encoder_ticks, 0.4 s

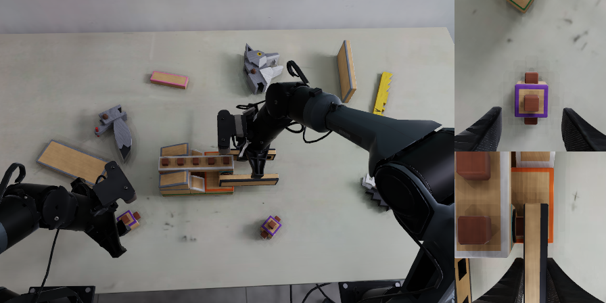R joints 30 116 -73 21 46 -75, 322 -55 55, 1 29 -96, 100 2 1, 15. L joints -21 76 -23 -16 32 46, 173 200 66, 16 -21 -97, -82 -58 -1, 50. Camera 4 0 717, 44 -3 -90, -2 -100 2
2386,3369,1221,2289,2566,1194,15,1807,2912,1786,1862,2414,2576,50

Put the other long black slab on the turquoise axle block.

2381,3362,1219,2286,2573,1199,27,1807,2912,1786,1862,2414,2576,51
